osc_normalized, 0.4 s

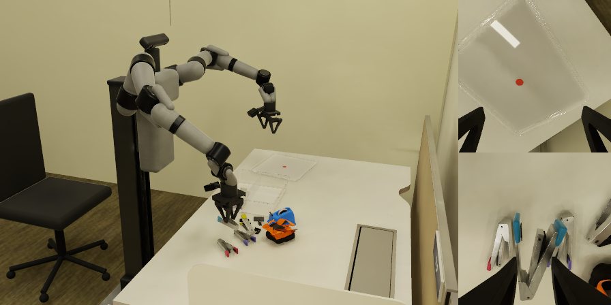R 435 -310 92, 1 1 -100, 44 90 2, 31. L 362 413 196, 0 0 -100, -71 70 0, 89. Camera 943 -1638 850, -34 88 -34, 93 36 0

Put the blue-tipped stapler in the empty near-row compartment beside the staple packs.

[0.004, -0.002, 0.073, 0.000, 0.000, 0.000, 0.53, 0.000, 0.000, 0.000, 0.000, 0.000, 0.000, -0.98]
